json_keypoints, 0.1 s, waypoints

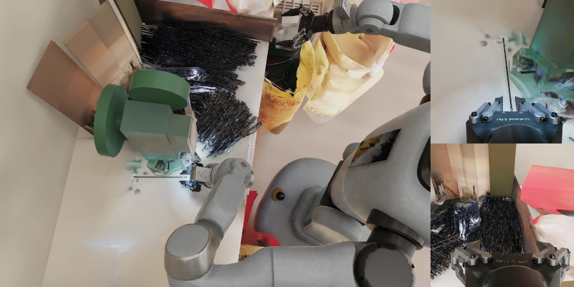R 431 -349 217, 80 21 -56, 27 -96 1, 102. L 489 196 12, 56 18 -81, 41 -91 8, 23. Camera 287 314 1270, 12 -22 -97, -87 -49 0
{"right": {"points": [335.1, -375.1, 284.1, 414.7, -290.7, 215.9, 447.0, -408.1, 217.1]}, "left": {"points": [422.0, 173.9, 109.8, 497.5, 176.1, 14.0, 479.9, 215.3, 10.8]}}

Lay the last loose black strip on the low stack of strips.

{"left": {"points": [423.3, 174.2, 110.7, 497.9, 175.4, 14.1, 479.9, 215.9, 10.9]}}
